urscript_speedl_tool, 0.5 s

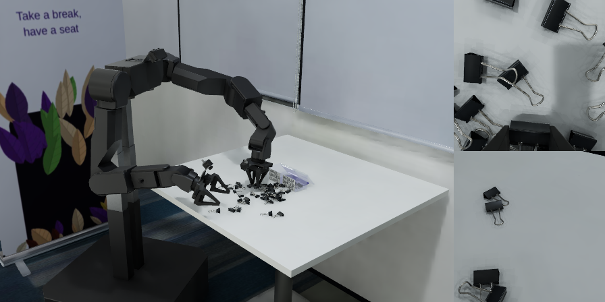R -17 733 1538, 88 34 -32, -34 0 -94, 99. L 111 767 1729, -10 99 -10, -80 -2 60, 25. Camera 802, 0 34 94, 100 0 0

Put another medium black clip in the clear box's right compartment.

speedl(in_tool([0.000, 0.000, 0.000, 0.00, 0.00, 0.00]), a=5) # right
rq_move(2) # right
speedl(in_tool([0.008, -0.003, -0.063, 0.02, 0.01, 0.01]), a=5) # left
rq_move(205) # left
